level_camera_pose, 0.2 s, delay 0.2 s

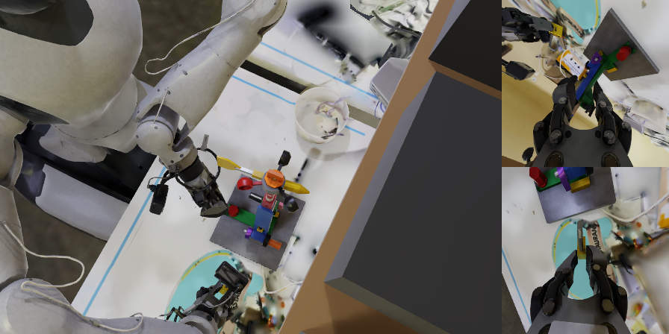R -65 1108 30, 25 82 51, 78 14 -61, 14. L -74 1024 214, 46 72 -52, 0 59 81, 27. Camera 1199, 0 96 29, 100 0 0
R484777258525582551578514439014 L482756304546572448500559581027

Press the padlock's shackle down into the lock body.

R491776268535563569585509448000 L482756304546572448500559581028
